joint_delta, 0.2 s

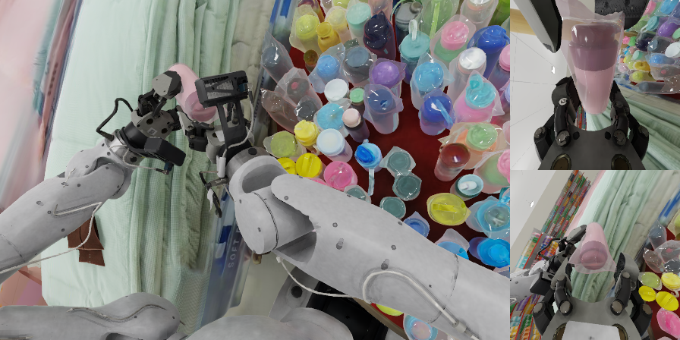R joints 16 -84 7 -93 55 30 -4, 415 273 541, 42 89 -18, 58 -42 -70, 83. L joints 81 63 -53 -125 27 36 46, 445 343 528, 89 -45 -10, -17 -11 -98, 52. Camera 359 -92 977, -1 47 -88, 37 -82 -44

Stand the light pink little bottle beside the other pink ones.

R500475493533494490505499 L500500500500500500500484
